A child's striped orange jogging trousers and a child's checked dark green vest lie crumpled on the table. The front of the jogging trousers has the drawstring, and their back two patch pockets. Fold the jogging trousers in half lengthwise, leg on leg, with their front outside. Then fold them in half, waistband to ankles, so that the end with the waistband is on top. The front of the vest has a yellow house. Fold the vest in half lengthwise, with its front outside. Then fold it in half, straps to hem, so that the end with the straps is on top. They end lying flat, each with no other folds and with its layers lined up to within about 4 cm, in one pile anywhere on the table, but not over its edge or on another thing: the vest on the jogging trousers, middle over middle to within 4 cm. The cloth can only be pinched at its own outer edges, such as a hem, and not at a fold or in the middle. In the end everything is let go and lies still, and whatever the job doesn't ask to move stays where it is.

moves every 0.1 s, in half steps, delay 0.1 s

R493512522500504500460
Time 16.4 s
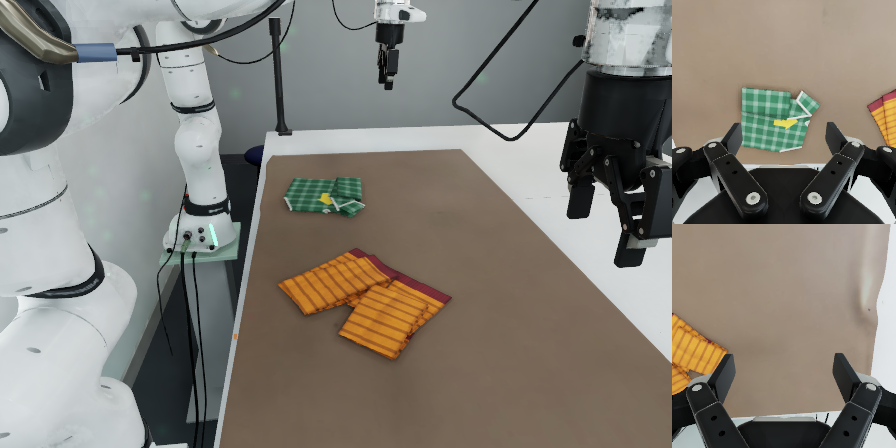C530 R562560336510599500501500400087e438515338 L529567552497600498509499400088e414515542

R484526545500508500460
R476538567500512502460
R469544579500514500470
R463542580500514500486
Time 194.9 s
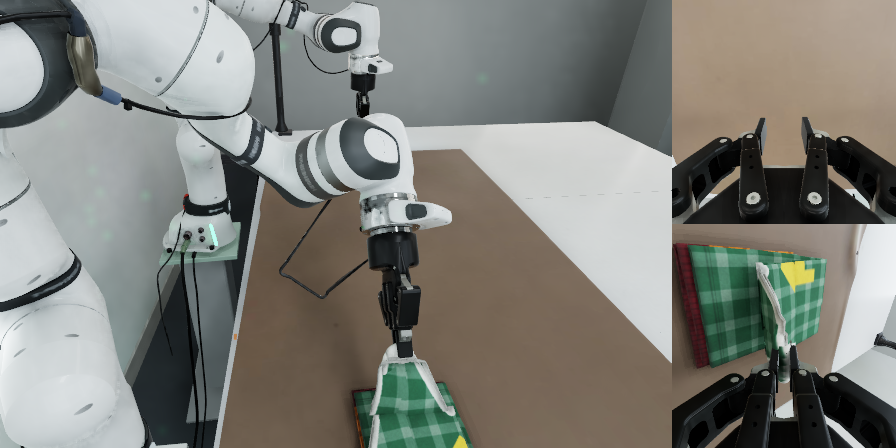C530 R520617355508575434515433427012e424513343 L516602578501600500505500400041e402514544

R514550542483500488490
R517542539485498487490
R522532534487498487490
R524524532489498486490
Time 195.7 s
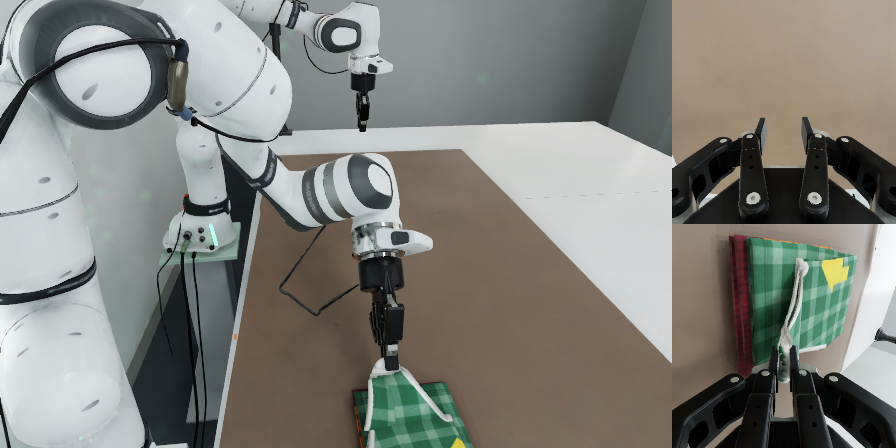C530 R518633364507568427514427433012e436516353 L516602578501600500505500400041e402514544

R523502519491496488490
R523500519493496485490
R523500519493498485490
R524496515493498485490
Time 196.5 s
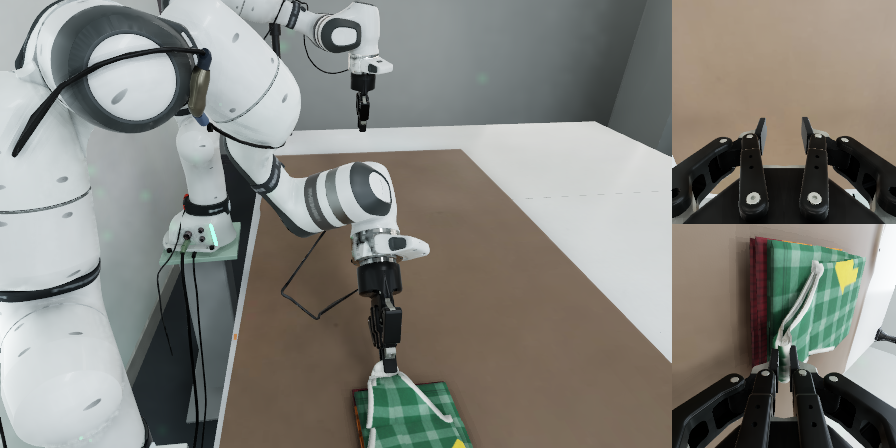C530 R518637366508566425514425435012e440518356 L516602578501600500505500400041e402514544

R523486509495496487490
R516488509496498491490
R512490506497500495490
R506494501
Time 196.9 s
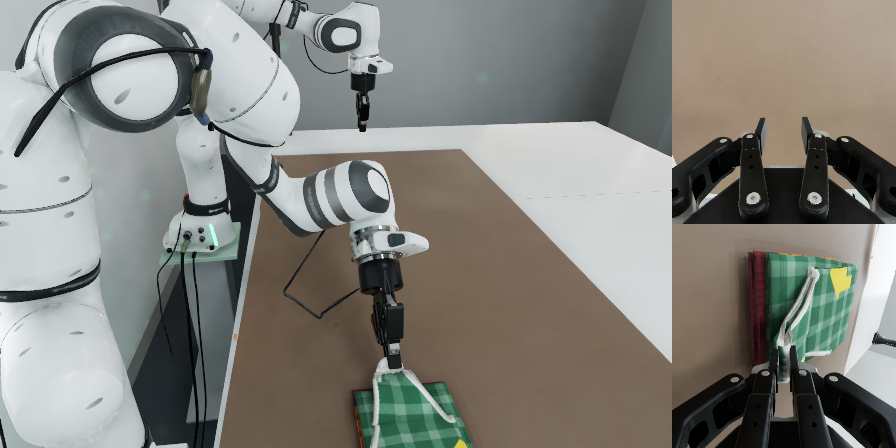C530 R520636367512565425512424436012e440518357 L516602578501600500505500400041e402514544

R503494495
R501496494
R499498494
R499498496
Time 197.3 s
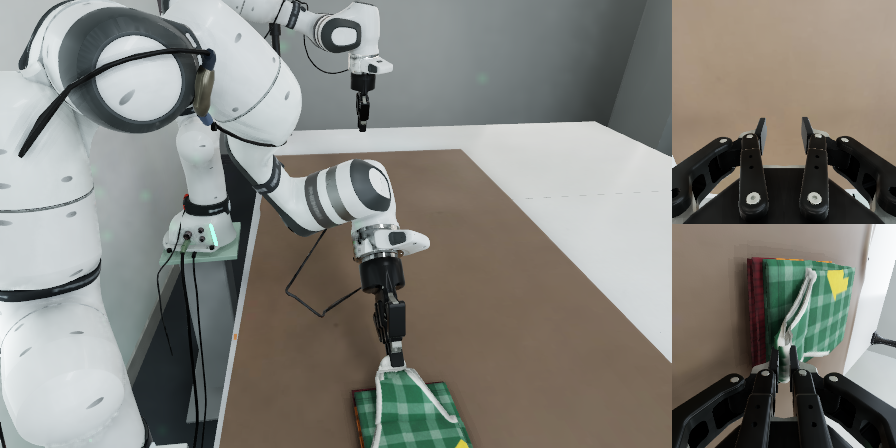C530 R521636367512564424511423437012e440518357 L516602578501600500505500400041e402514544

hold
hold
hold
hold
R498500500500498500528
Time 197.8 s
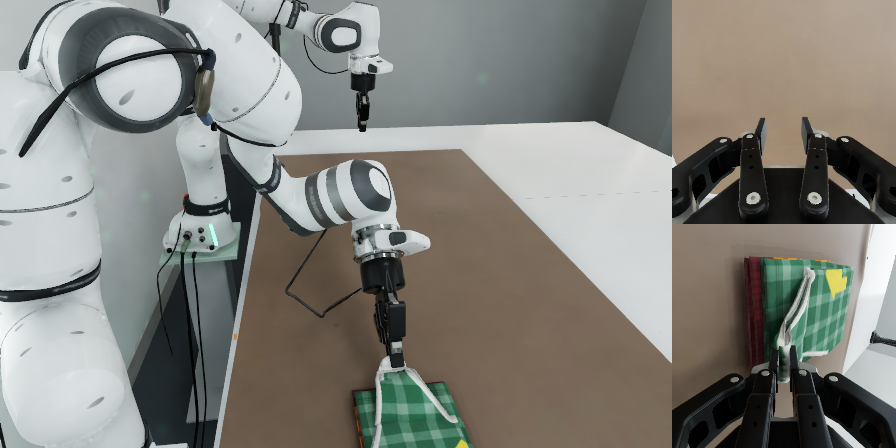C530 R521636367512564424511423437012e440518357 L516602578501600500505500400041e402514544

R498500500500498500528
R498500500500500500528
R500500498500500500518
R500500498500500500505
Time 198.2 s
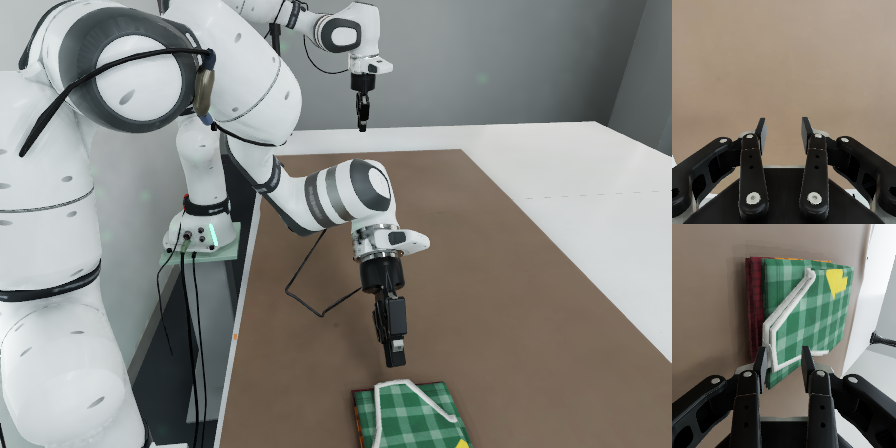C530 R521636367512564424511423437035e440518357 L516602578501600500505500400041e402514544

hold
hold
hold
hold
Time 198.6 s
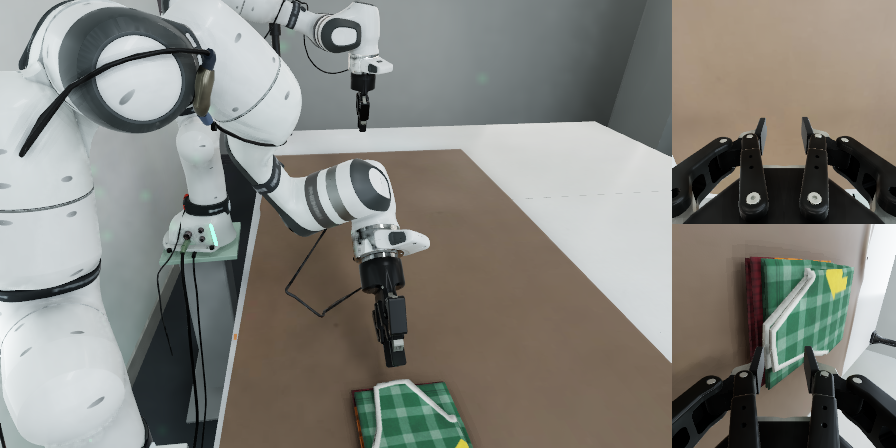C530 R521636367512564424511423437039e440518357 L516602578501600500505500400041e402514544

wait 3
R497478507
R497456515
R499426539
R500402564
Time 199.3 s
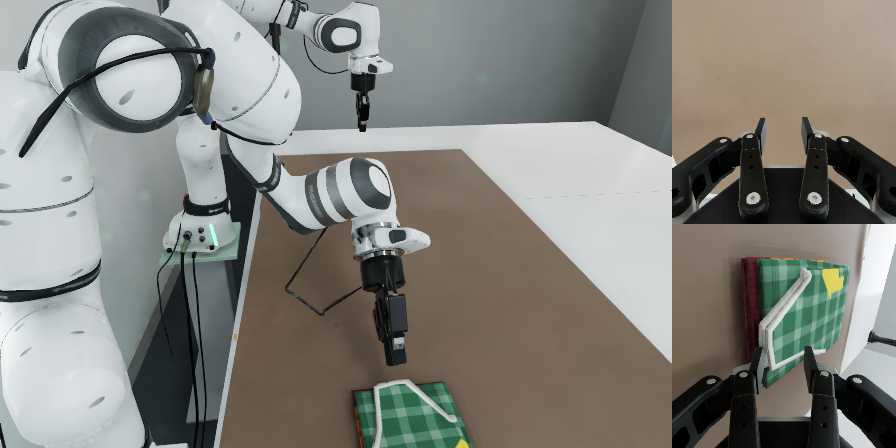C530 R521633367512563423510422438039e440518357 L516602578501600500505500400041e402514544

R502410582517498504500
R502432592535500508500
R507456593546500512500
R511468594552500513500
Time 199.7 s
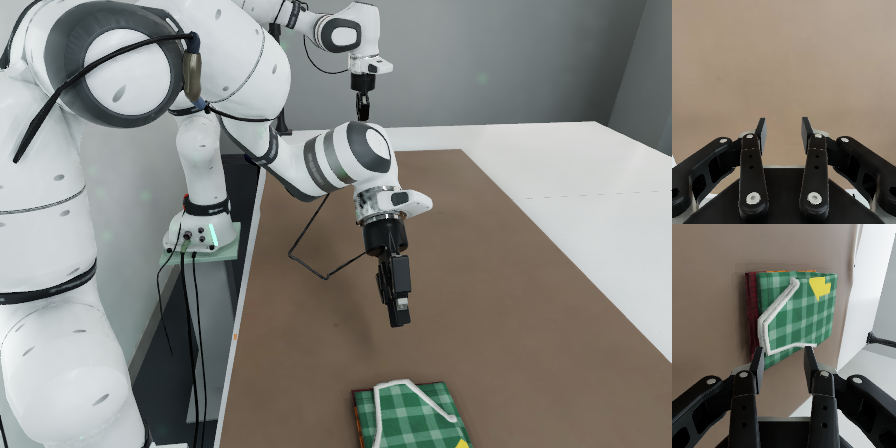C530 R523622378513568428510426433039e437517357 L516602578501600500505500400041e402514544

R510482572541500511500
R516488572541500511500
R519492582543500511500
R517494574539500510500
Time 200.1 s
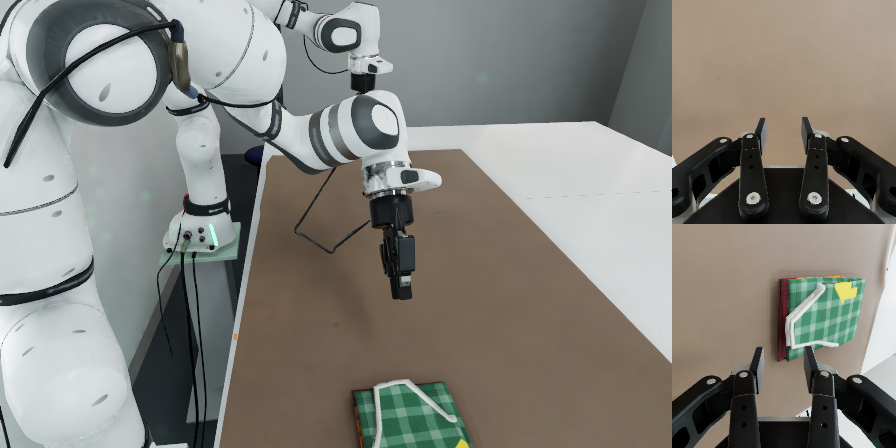C530 R525618389510581442513441420039e435516355 L516602578501600500505500400041e402514544

R523490581541498509500
R524490589545498510500
R522492577539498510500
R525490583541500509500
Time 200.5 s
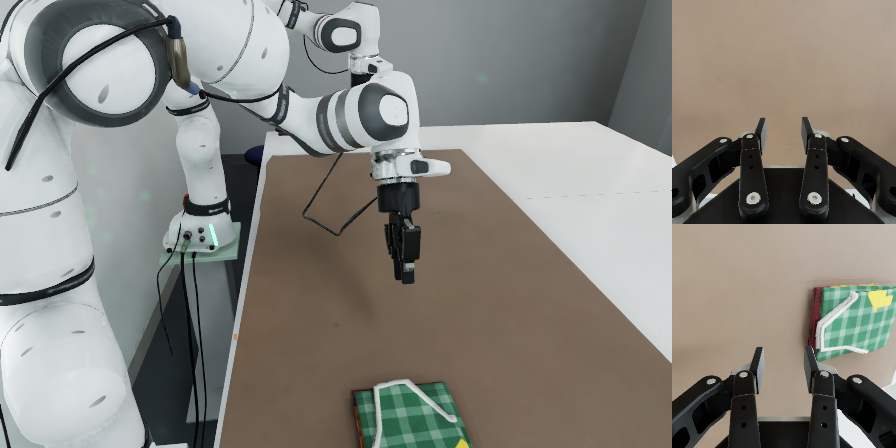C530 R527616400508590457514457411039e436516354 L516602578501600500505500400041e402514544

R527490590543500509500
R525494583539498508500
R526494578537498508500
R525494574535498508500
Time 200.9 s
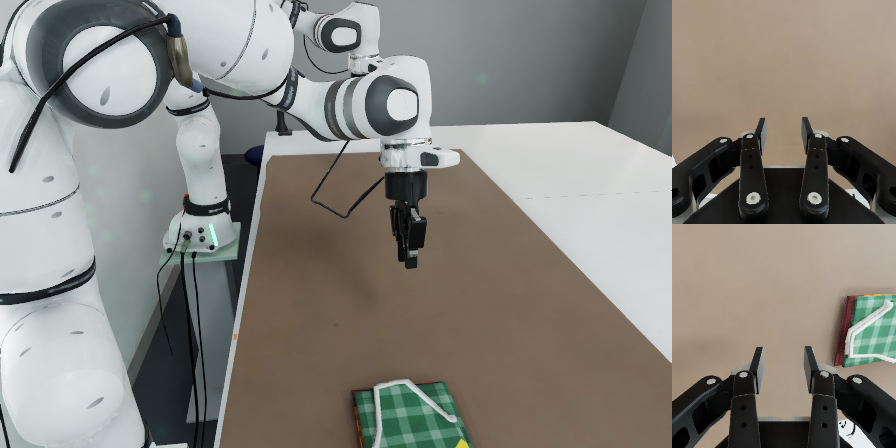C530 R529615409506596472515471405039e436517354 L516602578501600500505500400041e402514544

R524494570533498509500
R522494563530498507500
R519496549524498505500
R516496544519498504500
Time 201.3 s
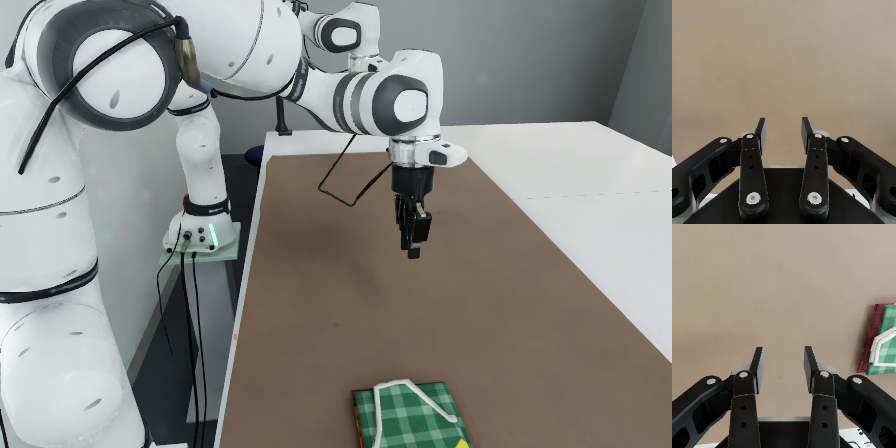C530 R531614417503599484516484403039e438517355 L516602578501600500505500400041e402514544

R514494542519498504500
R514494542519498504500
R514494542519498504500
R515494540519498504500
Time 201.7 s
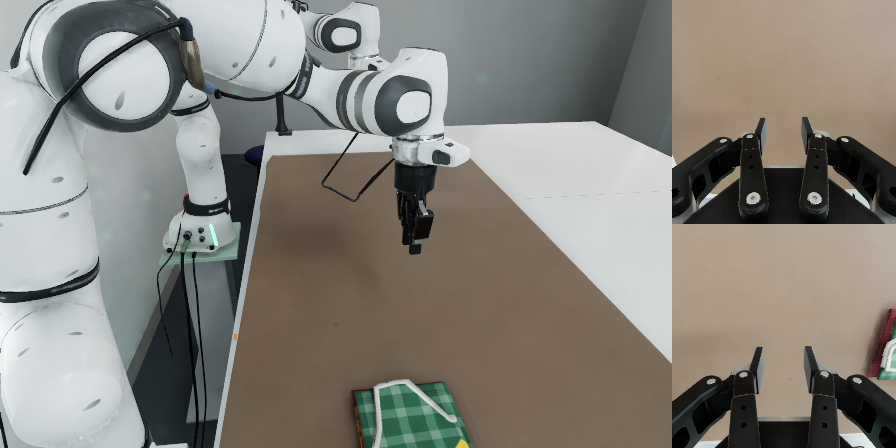C530 R533613421502599490516490402039e439518356 L516602578501600500505500400041e402514544

R515494540519498504500
R514496536517498504500
R511496528513498503500
R510496524511498504500
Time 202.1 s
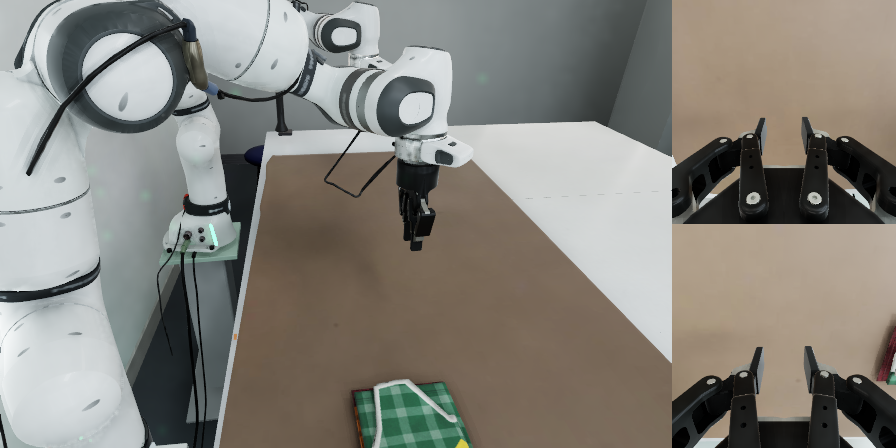C530 R534613423501600494516494401039e440518356 L516602578501600500505500400041e402514544

R509496523511498504500
R507496523511498504500
R507496521511498502500
R508498517509500502500
